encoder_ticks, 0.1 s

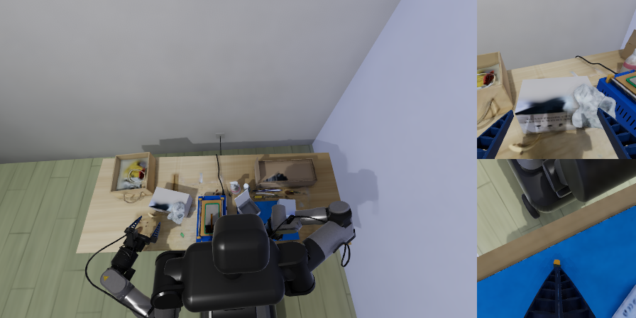R joints -55 -74 90 -136 122 -62 18, 145 -198 40, -15 7 -99, 43 90 0, 0. L joints 29 15 54 -108 -69 -76 -13, 235 418 207, 90 -35 -27, -36 -93 1, 101. Camera 21 -26 1299, 44 -2 -90, -7 -100 -1
1418,1208,3076,505,3438,1341,2252,0,2380,2214,2666,814,1258,1182,1905,101

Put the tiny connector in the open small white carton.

1413,1207,3073,511,3421,1342,2241,15,2380,2214,2666,814,1258,1182,1905,101
